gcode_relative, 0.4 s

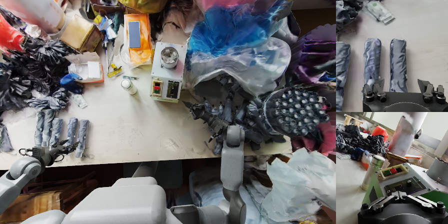R 442 -261 218, 60 76 -24, 77 -48 42, 0. L 253 388 121, 32 -13 -94, -18 -98 7, 71. Camera 337 -177 1082, 6 0 -100, -5 -100 0

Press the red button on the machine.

T2 G91 G1 X0.5 Y0.6 Z3.1 A0.0 B-0.1 C0.0 S71.6
